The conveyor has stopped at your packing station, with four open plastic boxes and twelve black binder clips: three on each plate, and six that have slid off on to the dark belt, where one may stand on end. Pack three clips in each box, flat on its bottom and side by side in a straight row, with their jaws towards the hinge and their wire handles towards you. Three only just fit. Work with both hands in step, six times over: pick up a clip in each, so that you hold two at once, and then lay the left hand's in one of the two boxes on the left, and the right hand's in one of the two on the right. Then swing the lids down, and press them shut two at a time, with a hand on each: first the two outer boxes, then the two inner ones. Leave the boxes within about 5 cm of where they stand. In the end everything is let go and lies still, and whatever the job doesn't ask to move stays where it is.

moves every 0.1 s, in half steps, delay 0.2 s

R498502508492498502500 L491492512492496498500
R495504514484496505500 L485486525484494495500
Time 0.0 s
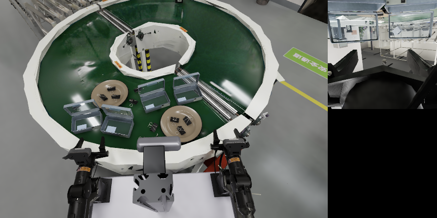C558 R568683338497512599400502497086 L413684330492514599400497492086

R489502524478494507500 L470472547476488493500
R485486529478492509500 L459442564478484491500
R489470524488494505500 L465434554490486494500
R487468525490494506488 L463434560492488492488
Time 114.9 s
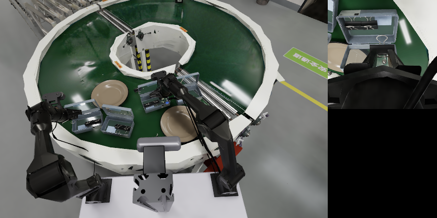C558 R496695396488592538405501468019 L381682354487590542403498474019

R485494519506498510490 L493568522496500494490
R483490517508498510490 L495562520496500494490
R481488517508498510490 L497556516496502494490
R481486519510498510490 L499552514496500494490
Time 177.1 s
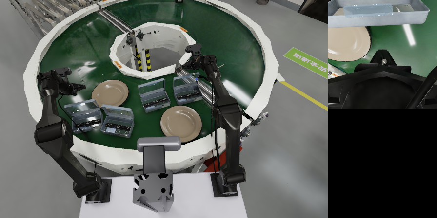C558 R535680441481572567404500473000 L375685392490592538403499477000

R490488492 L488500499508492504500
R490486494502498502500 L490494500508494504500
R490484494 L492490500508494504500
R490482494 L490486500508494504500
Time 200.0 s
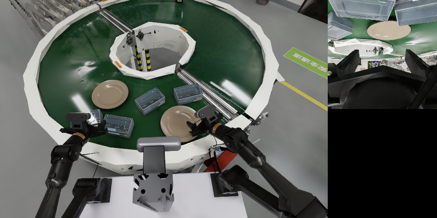C558 R531672348457558569415500447080 L418671344501557582400500501080

R498496502
hold
hold
hold
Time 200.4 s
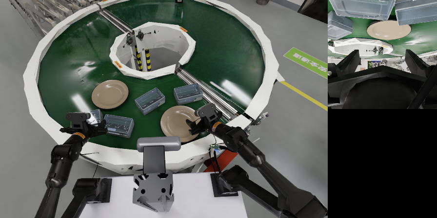C558 R531670349456556570416500447080 L418671344501557582400500501080

hold
hold
hold
hold
hold
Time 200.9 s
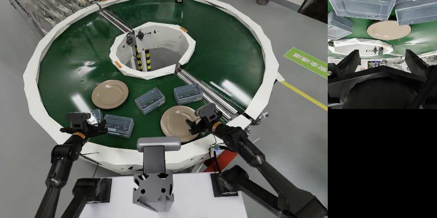C558 R531670349456556570415500447080 L418671344501557582400500501080

hold
hold
hold
hold
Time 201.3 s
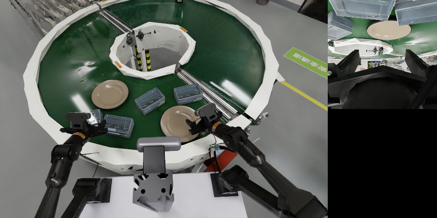C558 R531670349456556570415499447080 L418671344501557582400500501080

hold
hold
hold
hold
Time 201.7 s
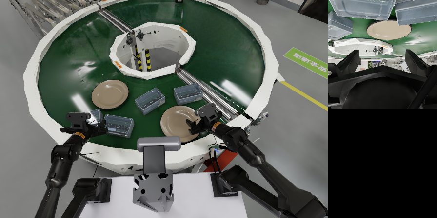C558 R531670349456556570415500447080 L418671344501557582400500501080

done
